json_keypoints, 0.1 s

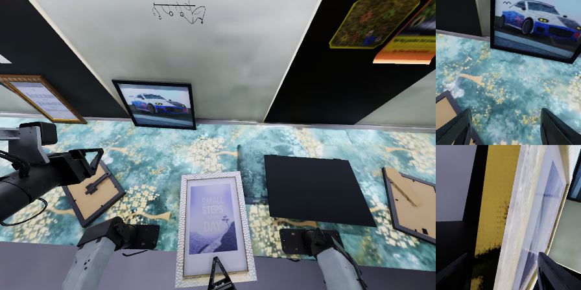R -74 -1 0, 80 27 -54, 49 24 84, 63. L 200 350 243, 79 8 -61, 14 -99 6, 63. Camera 64 1 553, 48 2 -88, 2 -100 -1
{"right": {"points": [-169.6, -32.7, 64.5, -94.1, -10.8, -35.2, -53.7, 9.3, 34.2]}, "left": {"points": [105.8, 341.0, 316.8, 206.2, 309.3, 245.9, 194.2, 391.3, 240.9]}}

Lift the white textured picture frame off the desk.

{"right": {"points": [-165.2, -26.1, 93.0, -87.4, 0.9, -2.4, -50.2, 15.7, 62.9]}, "left": {"points": [106.8, 340.6, 319.2, 208.1, 309.7, 249.5, 196.4, 390.8, 244.7]}}
